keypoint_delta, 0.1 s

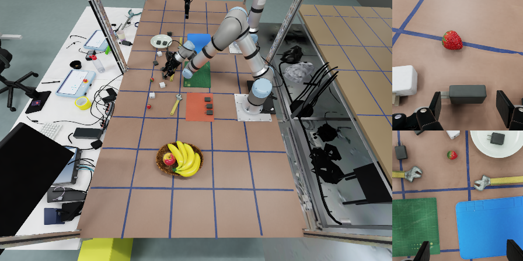R -45 679 1343, -4 100 3, 5 -3 100, 89. L -228 982 1059, -68 71 -18, -25 0 97, 68. Camera 1019, 3 88 48, 100 -3 0

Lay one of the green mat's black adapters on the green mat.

L497504498508500465490501536
